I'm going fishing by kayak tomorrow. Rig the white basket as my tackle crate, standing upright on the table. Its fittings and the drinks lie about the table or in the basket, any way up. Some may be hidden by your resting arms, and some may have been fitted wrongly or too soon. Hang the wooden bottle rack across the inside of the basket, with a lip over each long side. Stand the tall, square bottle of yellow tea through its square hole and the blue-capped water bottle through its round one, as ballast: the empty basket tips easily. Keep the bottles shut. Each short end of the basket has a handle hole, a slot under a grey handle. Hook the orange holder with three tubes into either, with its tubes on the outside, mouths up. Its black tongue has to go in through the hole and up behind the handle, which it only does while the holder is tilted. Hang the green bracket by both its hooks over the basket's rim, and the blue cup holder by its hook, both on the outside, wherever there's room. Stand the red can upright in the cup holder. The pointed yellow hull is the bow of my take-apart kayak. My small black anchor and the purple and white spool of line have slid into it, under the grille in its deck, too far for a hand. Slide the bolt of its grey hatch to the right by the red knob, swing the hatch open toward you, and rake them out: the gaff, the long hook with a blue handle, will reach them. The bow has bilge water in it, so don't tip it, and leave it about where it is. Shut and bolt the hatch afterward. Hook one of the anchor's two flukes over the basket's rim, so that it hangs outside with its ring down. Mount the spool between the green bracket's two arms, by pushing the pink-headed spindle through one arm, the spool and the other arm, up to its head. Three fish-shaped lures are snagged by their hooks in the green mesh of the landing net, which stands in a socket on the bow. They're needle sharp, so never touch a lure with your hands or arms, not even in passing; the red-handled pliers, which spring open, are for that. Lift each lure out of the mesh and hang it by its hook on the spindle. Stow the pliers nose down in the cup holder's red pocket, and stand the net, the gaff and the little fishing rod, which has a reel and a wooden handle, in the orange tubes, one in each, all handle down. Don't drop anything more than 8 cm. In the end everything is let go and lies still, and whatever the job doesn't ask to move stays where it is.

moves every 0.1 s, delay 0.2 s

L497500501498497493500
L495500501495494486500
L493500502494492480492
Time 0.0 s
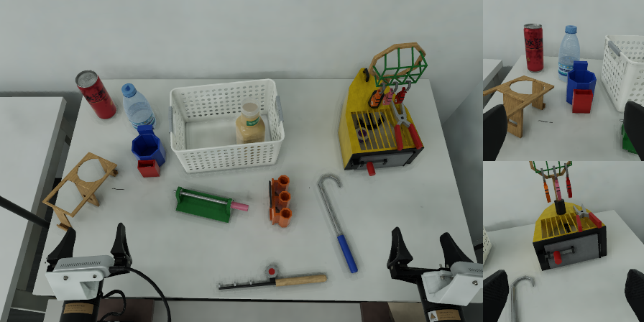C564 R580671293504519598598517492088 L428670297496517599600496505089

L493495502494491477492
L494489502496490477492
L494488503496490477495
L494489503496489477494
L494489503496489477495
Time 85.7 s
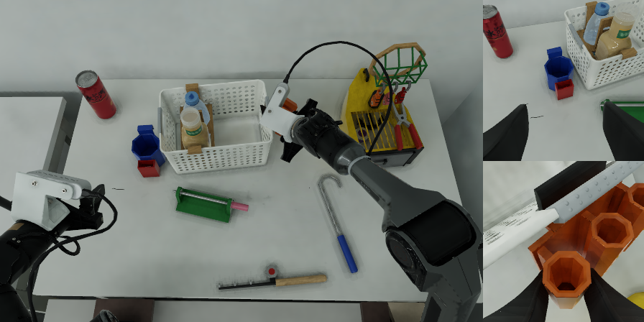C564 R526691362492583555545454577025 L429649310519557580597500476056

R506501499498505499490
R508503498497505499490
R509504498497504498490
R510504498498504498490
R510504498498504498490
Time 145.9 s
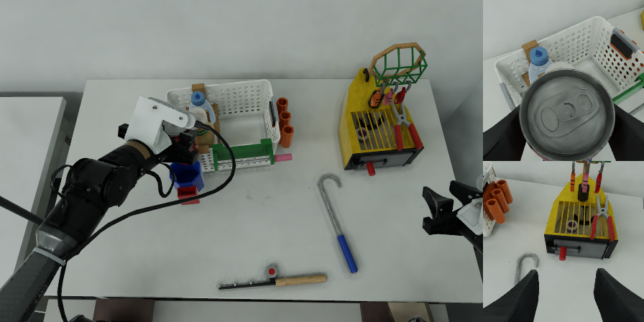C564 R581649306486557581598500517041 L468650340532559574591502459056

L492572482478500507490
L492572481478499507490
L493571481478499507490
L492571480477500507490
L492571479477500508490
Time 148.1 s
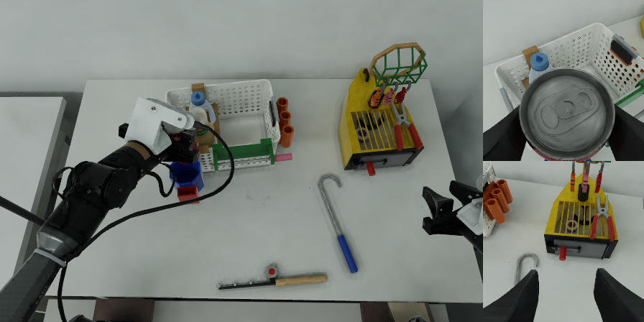C564 R581649306486557581598500517041 L468650340533557575591502459056

L497500490497500500490
L495500486497500500490
L494501483496500500490
L494501483497499500490
L494503486
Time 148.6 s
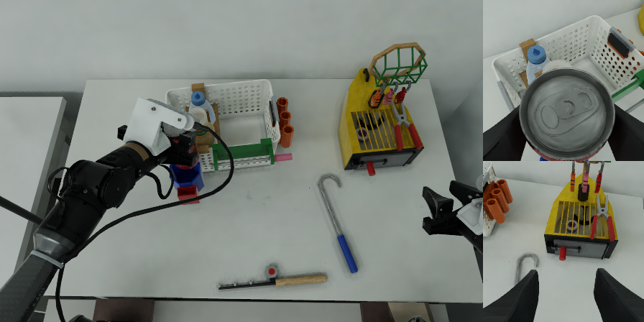C564 R581649306486557581598500517041 L468650337533561572591501458056

L495505490499499500490
L496508494
L497510496
L498510498
L498508500
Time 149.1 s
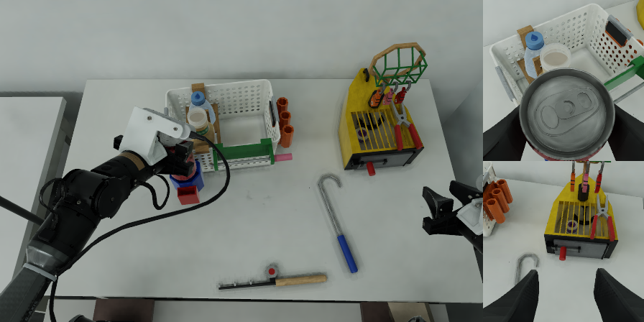C564 R581649306486557581598500517041 L466652333532564570591500458056

L499504500
L499502502
L498503503
L498505503
L497506504
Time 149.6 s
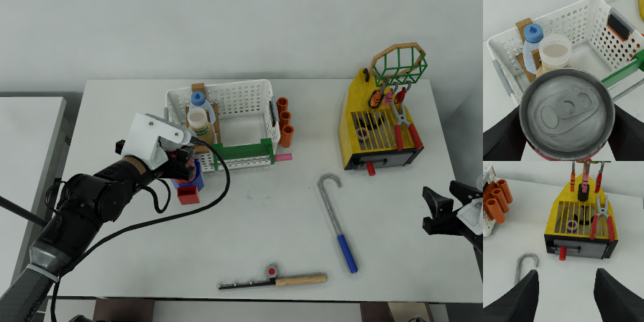C564 R581649306486557581598500517041 L466655333532563570591500458056

L497506503
L497506503
L497506502
L497505502
L497505502
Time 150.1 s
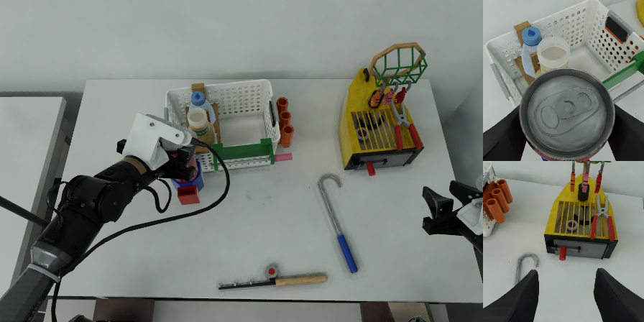C564 R581649306486557581598500517041 L467655334533562571590500457056

L497505502
L497504501
L498503500
hold
hold
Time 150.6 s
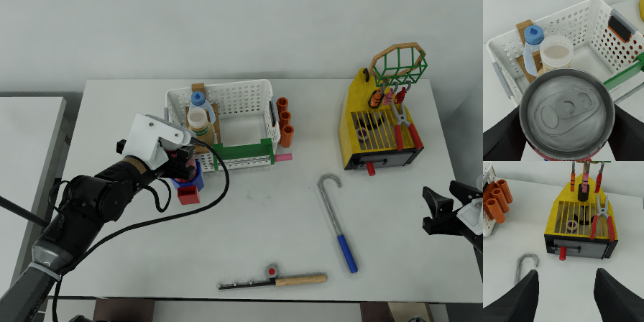C564 R581649306486557581598500517041 L466656334533562571591500458056

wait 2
L500499501501500500490
L500498502502500499490
L500499502
L500499503
L500500503
L500500502
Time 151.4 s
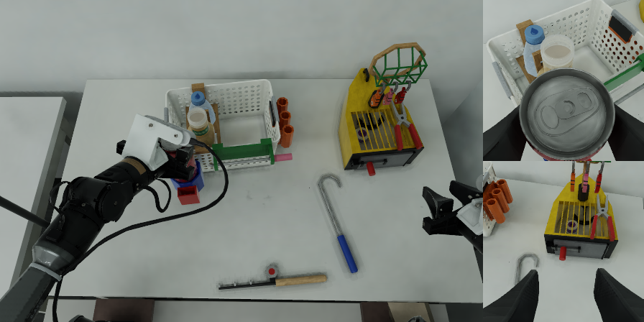C564 R581649306486557581598500517041 L466656334533562571591500458056

L500501502
L500502502
L500502502
L500502502
L500502501
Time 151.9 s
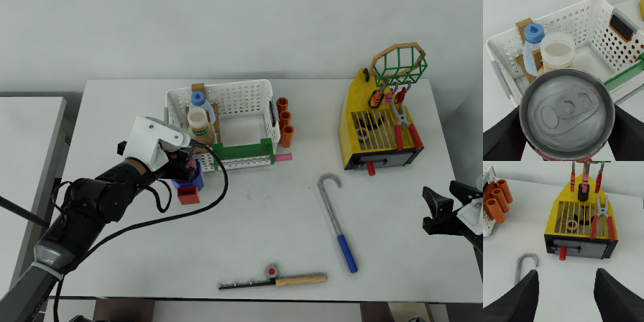C564 R581649306486557581598500517041 L466658335533562572591499458056

L500502501
hold
L501499501
L501498502
L501498501
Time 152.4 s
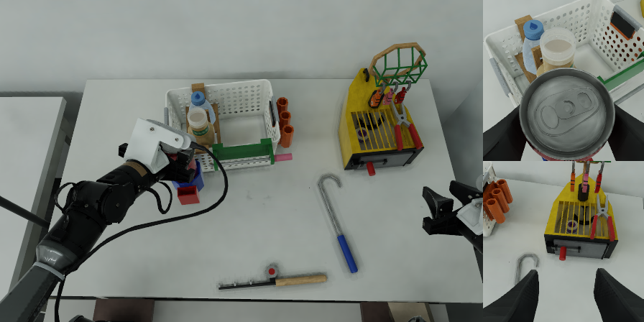C564 R581649306486557581598500517041 L466659334533561572591499458056

L500497501
L500497501
L500497501
L501497501
L500497501
L500497501
L500498501
L500498501
L500498501
L500503501
L500507501
L500512500
L500516500500499500490
L500518500
L499519501
